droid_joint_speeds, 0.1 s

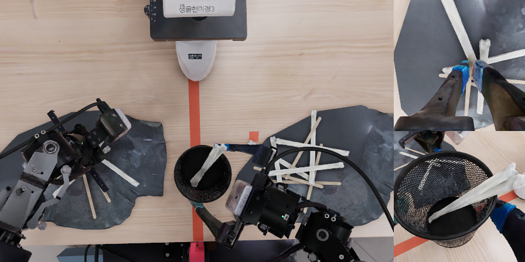R joints -5 35 -31 88 10 31 6, 234 -21 129, 41 82 -40, 89 -45 0, 87. L joints -33 -32 55 60 -33 -30 60, 277 193 20, 0 0 -100, -83 -56 0, 4. Camera 299 -10 706, 1 0 -100, -4 -100 0

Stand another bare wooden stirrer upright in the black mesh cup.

[0.00, 0.00, 0.00, 0.00, 0.00, 0.00, 0.00, 0.51, 0.10, -0.34, -0.12, 0.61, -0.27, 0.07, 0.11, 1.00]
